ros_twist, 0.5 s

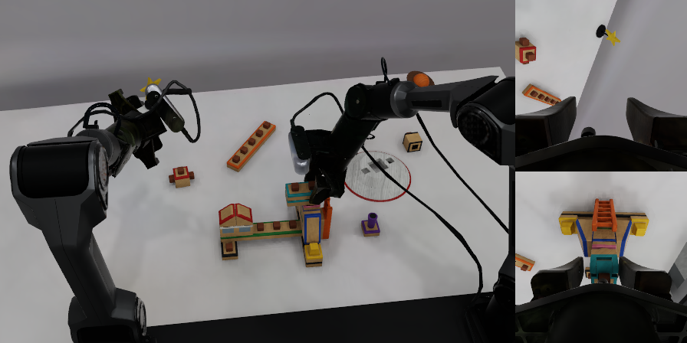R 295 -40 137, 1 35 -94, -100 0 -1, 44. L 408 260 236, 84 -19 -51, 54 37 76, 53. Camera -489 151 1047, 68 -7 -73, -11 -99 0

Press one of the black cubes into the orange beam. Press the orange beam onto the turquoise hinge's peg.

right_twist: {linear: {x: 0.001, y: -0.011, z: 0.062}, angular: {x: 0.00, y: -0.01, z: -0.02}}
right_gripper: {position: 0.043}
left_twist: {linear: {x: 0.111, y: -0.028, z: -0.038}, angular: {x: -0.18, y: 0.22, z: 0.22}}
left_gripper: {position: 0.053}
